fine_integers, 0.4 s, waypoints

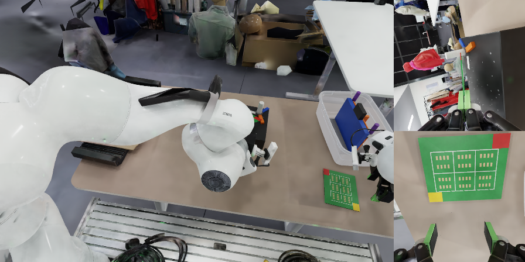R 362 -463 62, 0 -5 -100, 99 -12 0, 75. L 480 -25 168, 91 -20 -38, -37 8 -93, 3. Camera -113 37 798, 64 11 -76, 17 -99 0
36213,-46323,6181,23250,20599,-559,7520,48039,-2542,16807,-13518,16718,-11276,331

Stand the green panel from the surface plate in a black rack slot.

36214,-46340,6179,23253,20604,-571,7515,53749,11888,17819,-14780,15779,-6481,64
